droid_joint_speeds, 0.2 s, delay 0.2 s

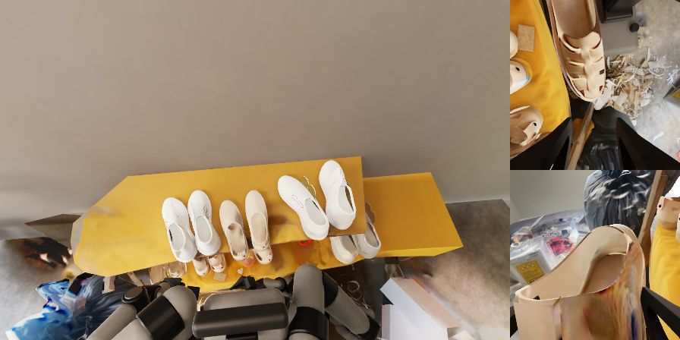R joints 32 57 -37 -121 1 -17 -56, 70 64 120, -28 95 -13, 94 25 -23, 76. L joints -65 123 -109 -145 -21 2 -54, 74 246 256, -20 -21 -96, -97 15 17, 37. Camera 12 -40 1313, 47 -2 -88, -9 -100 -2

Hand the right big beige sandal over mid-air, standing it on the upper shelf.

[-0.07, -0.35, -0.21, 0.09, -0.28, 0.28, -0.05, 0.60, 0.25, -0.49, -0.06, 0.05, 0.45, 0.67, 0.46, 0.58]
